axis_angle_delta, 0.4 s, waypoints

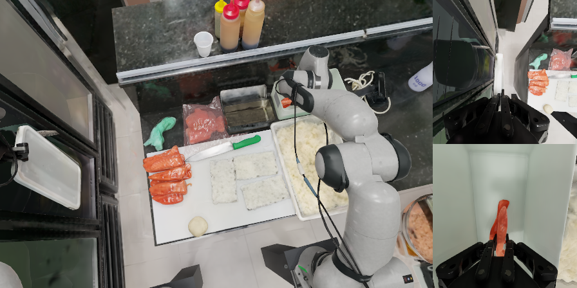R 705 -444 42, -3 0 -100, -100 3 3, 24. L 536 525 453, 15 0 -99, -1 -100 0, 5. Camera 216 50 1144, 31 -8 -95, -24 -97 0

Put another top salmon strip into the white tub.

right position: 0.3 0.3 -0.1; rotation: 0.04 -1.00 0.00 1.5; gripper: 3.6
left position: 0.0 0.0 0.0; gripper: 0.0
